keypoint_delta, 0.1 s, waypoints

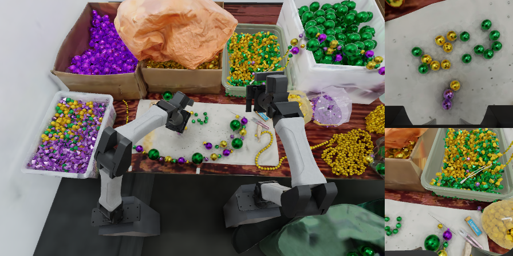R 246 725 481, -5 66 75, 100 -1 7, 73. L -85 901 454, 15 94 32, 91 0 -41, 35. Camera 958, -2 89 46, 100 2 0

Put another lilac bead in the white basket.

R500500500500501500500501500 L502532509504500497496500501
